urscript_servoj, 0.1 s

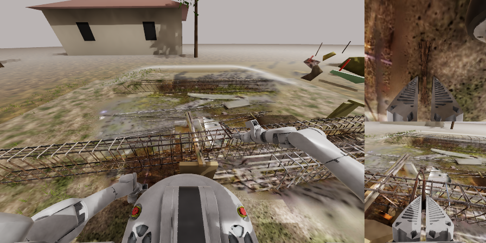R joints -57 -56 4 -108 52 -51 7, 583 -366 416, 69 20 -70, 28 -96 0, 12. L joints 42 38 50 -63 27 32 -44, 279 389 17, -4 14 -99, -97 -26 0, 44. Base. Camera 41 25 985, 78 1 -62, 0 -100 -1
servoj([-0.9916, -0.9832, 0.0780, -1.8769, 0.9063, -0.8832, 0.1183]) # right
rq_move(230) # right
servoj([0.7247, 0.6552, 0.8732, -1.0969, 0.4649, 0.5563, -0.7673]) # left
rq_move(162) # left
set_base([0.000, 0.000, 0.0000])

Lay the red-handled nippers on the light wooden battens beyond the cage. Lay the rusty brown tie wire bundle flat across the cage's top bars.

rq_move(255) # right
servoj([0.7233, 0.6547, 0.8737, -1.0969, 0.4649, 0.5546, -0.7657]) # left
rq_move(161) # left
set_base([0.000, 0.000, -0.0001])
